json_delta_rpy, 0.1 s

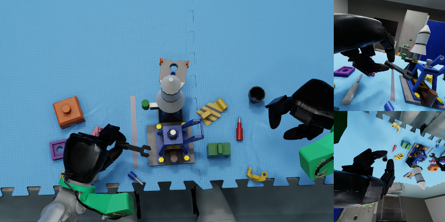R 285 -203 191, -15 34 -93, 66 73 17, 19, tips -2 70 133, -2 96 131, -43 38 56. L 304 113 80, 49 -47 -73, -67 34 -66, 15, tips 11 -77 130, 10 -94 131, -37 -38 67. Camera 79 29 1040, 29 -2 -96, -7 -100 0

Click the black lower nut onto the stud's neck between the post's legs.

{"right": {"grip": 0.26}, "left": {"position": {"x": 1.6, "y": 0.6, "z": -5.7}, "rotation": {"roll": -1.5, "pitch": 2.9, "yaw": 2.4}, "grip": 0.00}}
